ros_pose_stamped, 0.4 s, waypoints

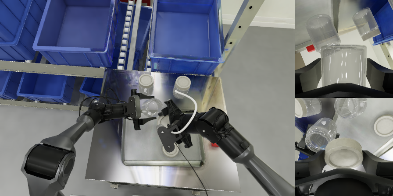R 302 -1 214, 29 41 -87, -75 -47 -47, 73. L 395 59 139, 32 -88 -34, 90 16 41, 74. Camera 73 58 819, 48 3 -88, 7 -100 1
right_pose: {position: {x: 0.3023, y: -0.0008, z: 0.2144}, orientation: {x: -0.857, y: 0.446, z: -0.034, w: 0.258}}
right_gripper: {position: 0.0726}
left_pose: {position: {x: 0.3951, y: 0.0585, z: 0.1395}, orientation: {x: 0.610, y: 0.547, z: -0.217, w: 0.531}}
left_gripper: {position: 0.0745}

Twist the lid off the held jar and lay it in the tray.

right_pose: {position: {x: 0.2528, y: 0.0040, z: 0.1092}, orientation: {x: -0.762, y: 0.622, z: 0.064, w: 0.168}}
right_gripper: {position: 0.0572}
left_pose: {position: {x: 0.3740, y: 0.0557, z: 0.0936}, orientation: {x: 0.476, y: 0.627, z: -0.350, w: 0.508}}
left_gripper: {position: 0.0571}
